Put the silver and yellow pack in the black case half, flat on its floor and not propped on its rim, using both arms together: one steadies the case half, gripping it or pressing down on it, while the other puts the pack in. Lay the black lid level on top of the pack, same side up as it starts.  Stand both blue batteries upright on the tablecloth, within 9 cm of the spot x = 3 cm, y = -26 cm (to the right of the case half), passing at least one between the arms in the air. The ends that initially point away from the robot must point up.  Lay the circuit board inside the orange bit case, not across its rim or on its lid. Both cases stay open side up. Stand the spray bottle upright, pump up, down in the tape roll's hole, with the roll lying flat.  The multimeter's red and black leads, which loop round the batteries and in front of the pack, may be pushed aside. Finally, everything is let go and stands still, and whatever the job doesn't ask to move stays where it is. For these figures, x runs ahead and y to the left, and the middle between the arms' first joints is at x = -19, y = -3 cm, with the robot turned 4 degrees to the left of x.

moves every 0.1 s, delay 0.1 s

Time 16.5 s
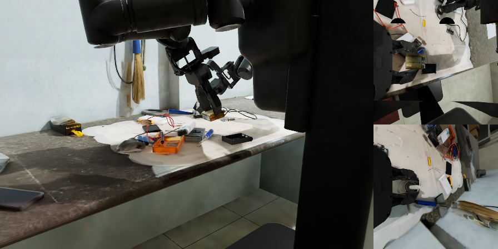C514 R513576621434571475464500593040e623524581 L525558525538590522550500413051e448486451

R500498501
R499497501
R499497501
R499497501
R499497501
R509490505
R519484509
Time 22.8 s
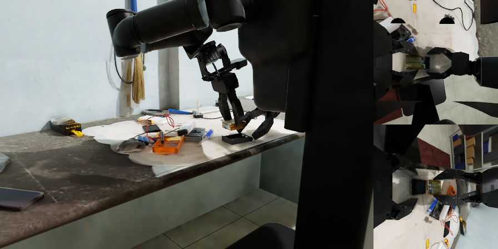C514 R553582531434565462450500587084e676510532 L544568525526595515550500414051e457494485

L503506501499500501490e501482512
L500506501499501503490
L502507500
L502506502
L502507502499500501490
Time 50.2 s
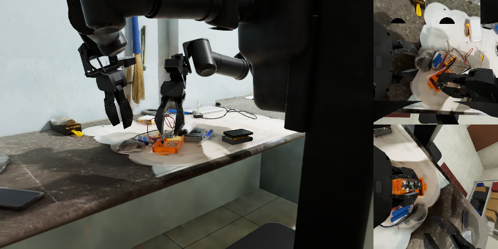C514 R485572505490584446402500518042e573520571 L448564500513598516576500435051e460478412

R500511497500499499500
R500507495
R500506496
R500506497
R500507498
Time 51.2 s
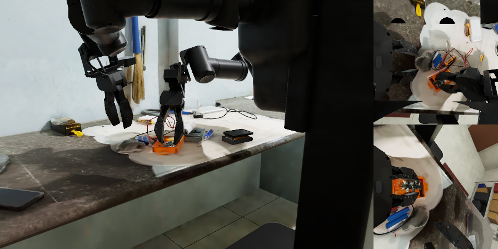C514 R485580504491584446401500517043e572519570 L448564500513598516576500435051e460478412

R500500500500499501508
hold
hold
hold
hold
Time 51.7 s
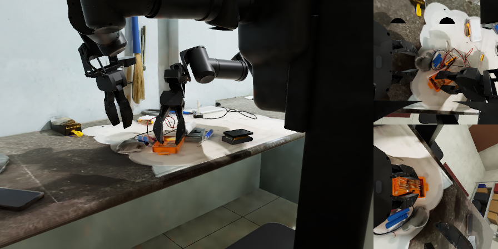C514 R485580504491584446401500516052e572519571 L448564500513598516576500435051e460478412

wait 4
R500489500
R500478500
R500467503495504499500
R501462507491507499500
R501467510491507499500
R505470513489507499500
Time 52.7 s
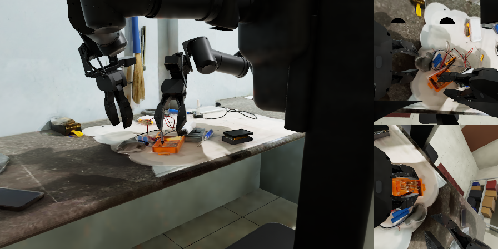C514 R486568505489580441402502522052e574518574 L448564500513598516576500435051e460478412

R510471517487509499500
R508480516491508499500e520501513
R511486518491507499488e524502512
R516487524489507499488
R515492525490508499491
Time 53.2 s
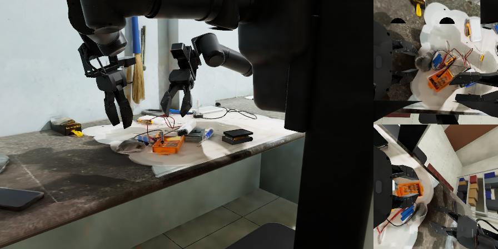C514 R491556513482568429406509533047e585520579 L448564500513598516576500435051e460478413

R517493523490507499500 L503501503499502500522
R519492525489507499500 L505502506499505501522
R519494527490508498500 L505503506499506501517
R519494526490508498500 L509504508499510501506
R520493527489508499500 L511505511499513502500
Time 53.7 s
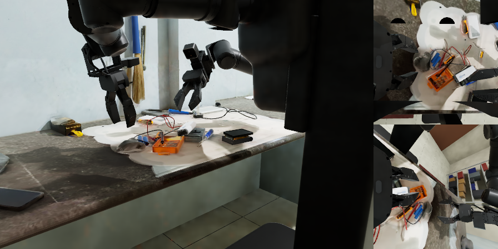C514 R499553525474555421411519542041e603524582 L450565503513598514571501430071e458478416

R519495527490507499500 L511505511499512502500
R519495527490507499500 L511506511498512502500
R520494528488508498500 L512506513498513502500
R519496527490508498500 L512505512498512502500
R519496527490508498500 L511505511498512502500
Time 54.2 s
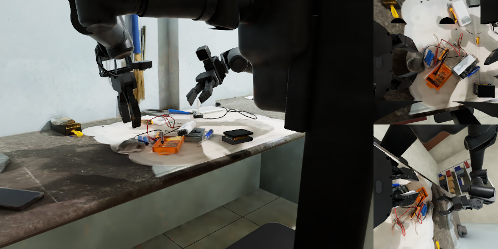C514 R509550538464540416418529549041e619525581 L456567509512599509553501415072e454477424

R520494528489508499500e527502491 L512506512499514502500
R519495528490508499500e523502491 L511506511499513502500
R517495524491507499500 L509505510498511502500
R515496521492506499500 L508504509498509502500
R512497519493505499500 L507504508499508501500
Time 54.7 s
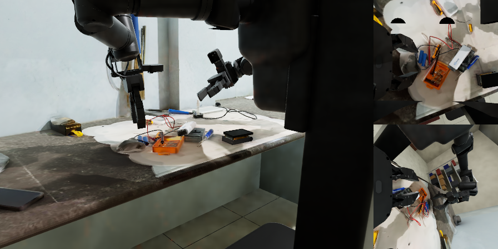C514 R518547550454526415425539553041e630524579 L461569516509600504533501406072e450477434

R510497515494504499500 L506504506499507501500e498505509
R508497512495504499500 L504503504499505501500e499505507
R505498507497502499500 L504501503
R504499506498502500500 L502501503500502500500
R504498507 L502501503500503500500
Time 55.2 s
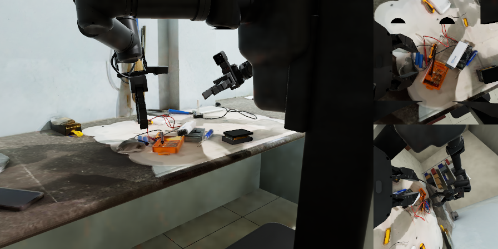C514 R522546556450520416428545554041e635524578 L463570518508600502524500403072e449478438

R505499508498502500500 L502501503500503501500
R504497507497502500500 L502501502500502501500
R504498506497501499500 L503501502499503500500
R504498506497501499500 L503502502499503500500
R503498505 L501502501
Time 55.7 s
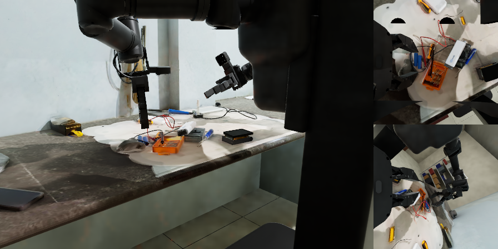C514 R524545559448517417430547554041e637523577 L464571520507600501519500402072e449478441

R502499503
hold
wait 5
L502508501
L504516501
L503520499
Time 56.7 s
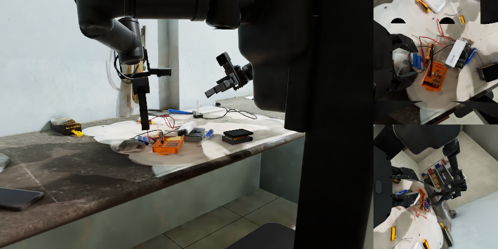C514 R525545560447517417430548554041e637523577 L465573520507600502518500402072e448478442

L501518499
L501515500
L501512500
L501508499
L500507499
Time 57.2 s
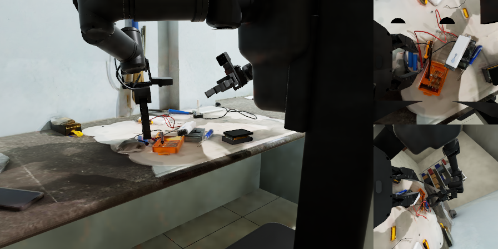C514 R525545560447517417430548554041e637523577 L466581520507600501518500402072e448481445

L500507500
L500507500
L500506500
L500506500
L500505500
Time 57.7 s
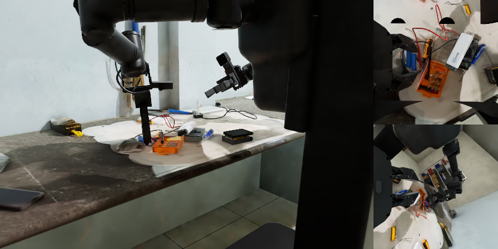C514 R525545560447517417431548554041e637523577 L466584520507600501518500402072e448482446

L500502500500499500460
L500501500500499500460
L500500500500499500460
L500500500500500500460
L500500500500500500460
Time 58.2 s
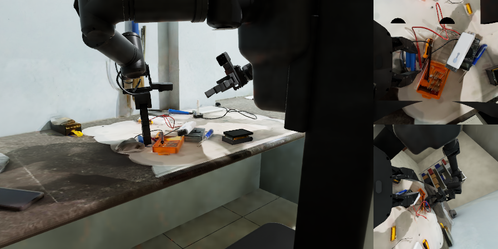C514 R525545560447517417431548554041e637523577 L466585520507600501519500402063e448482446

L500500500500500500460
hold
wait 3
L500488500
L501475500501500500490
L502459505509501498490
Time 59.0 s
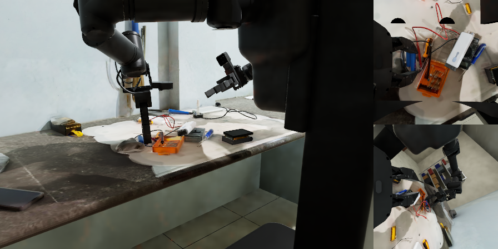C514 R525545560447517417431548554041e637523577 L466582520507600501519499402063e449481444

L505450508515502495490
L509452510518503494490
L514457512519504494490
L521467514518503493490
L526473517518503493490
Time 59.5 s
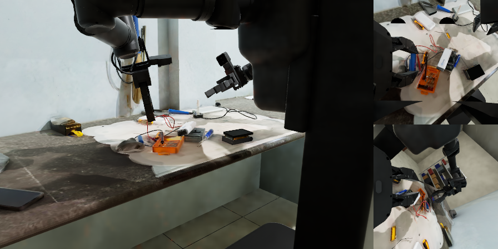C514 R525545560447517417431548554041e637523577 L471561524517595527515525404063e453478427

L531482517517503494490
L532490516515503495490
L528495512511503496490
L527496512510502495490
L530495515512502495490
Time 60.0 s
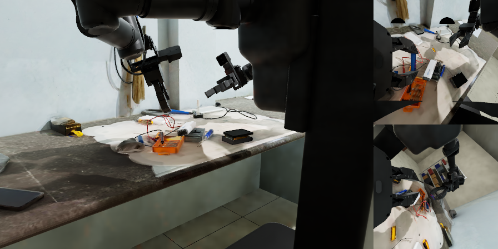C514 R525545560447517417431548554041e637523577 L485554534527582551514549414063e455479421

L529496512511503496490
L530496512511503495490
L532495516513503494490
L530496513511503495490
L530496512510503496490e498511507
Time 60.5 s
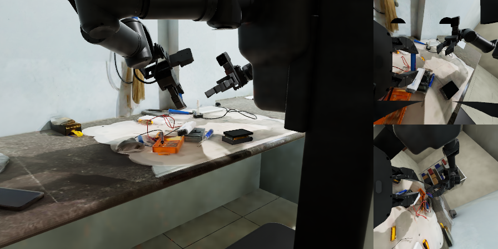C514 R525545560447517417431548554041e637523577 L499551542535566567516566427063e455481422

L533495515512503495490e498514510
L531495513511503495490
L526497511510503496490
L522496511509502496490
L520499509507502496490
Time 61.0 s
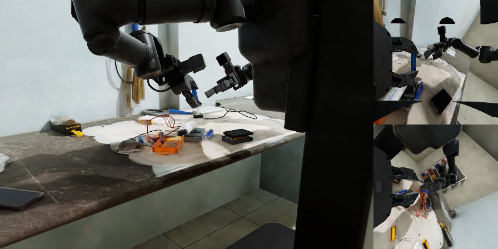C514 R525545560447517417431548554041e637523577 L513548549542548577518578441063e453486427

L515499507506501497490
L512499506505501498490
L506500503
L505500503502500499490
L506499503
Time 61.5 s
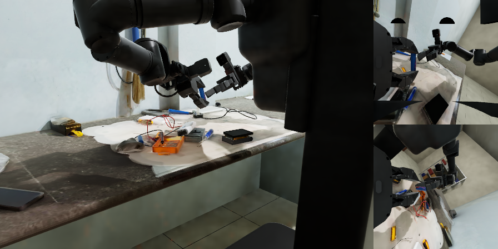C514 R525545560447517417431548554041e637523577 L519547552545539580520583448063e452488432

L507500503502501499490
L507498503503501499490
L506499503503501499490
L505499504
L504500503501500499490
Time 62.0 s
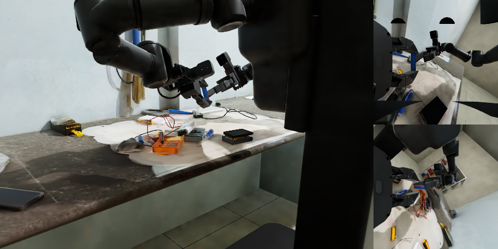C514 R525545560447517417431548554041e637523577 L522547554547535581521585451063e452490434

L502500502
hold
hold
hold
R497503493
R494506487
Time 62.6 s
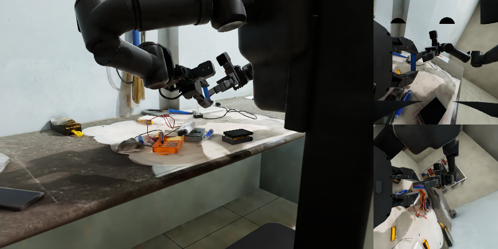C514 R524545560447517417431548554041e637523577 L523547555547534581522585452063e452490435

R494507484
R496505489
R495502492
R494500492
R494499492
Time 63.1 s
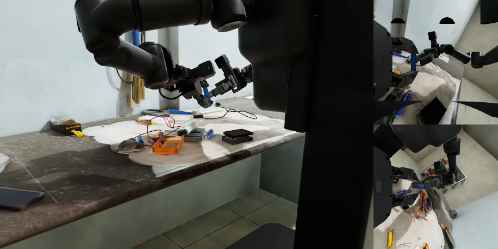C514 R522547555447517417431548554041e636525575 L523547555547534581522585452063e452491435

R494499494
R494499494
R494499494
R495498494
R497499496501500501460
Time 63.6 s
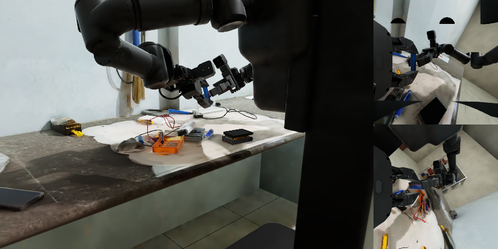C514 R520547552447516417431548554041e635526575 L523547555547534581522585452063e452491435

R498499497501500501460
R499500498500500500470
R499499498500500500483
R499499498500500500483
R499499498500500500483
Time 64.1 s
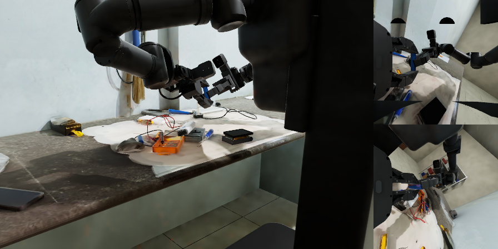C514 R520547552447517417431548554018e635526575 L523547555547534581522585452063e452491435

R499499498
R499499498
R499499498
R500499498
R500499498
R500499498
R500499498
R500499498
R500499498
R500499498
R500499498
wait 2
L500499500500500500521
R500499498 L500499500500500500521
L500500500500500500518
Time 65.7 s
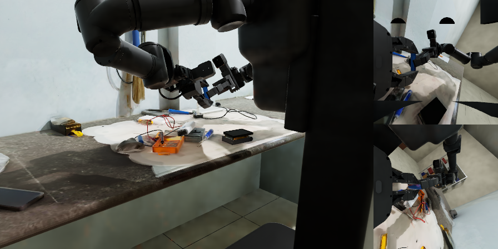C514 R519547552447517417431548554018e635526575 L523547555547534581522585452069e452491435

L500500499500500500508
hold
hold
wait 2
R509503508 L495496489
R517506515 L489492480
